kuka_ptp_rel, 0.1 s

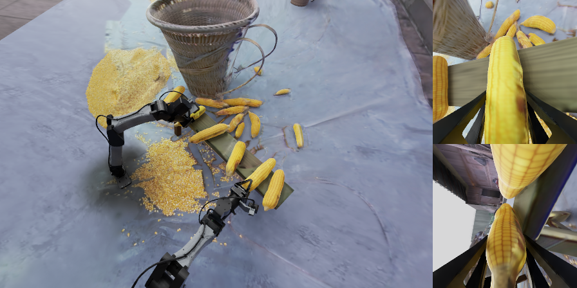R joints 18 94 58 34 9 82, 495 -225 277, 99 14 -3, -1 -15 -99, 52. L joints -18 113 123 -63 -28 -7, 489 272 277, 64 28 -71, 7 -95 -30, 57. Camera 189 -399 1102, 32 44 -84, 81 -58 0

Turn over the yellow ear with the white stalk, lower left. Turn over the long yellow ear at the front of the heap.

R: PTP_REL {A1 0.10, A2 0.08, A3 0.07, A4 0.08, A5 0.29, A6 -0.04}
R: GRIP(11.7)
L: PTP_REL {A1 0.01, A2 -0.03, A3 -0.16, A4 0.41, A5 0.04, A6 0.09}
L: GRIP(14.9)
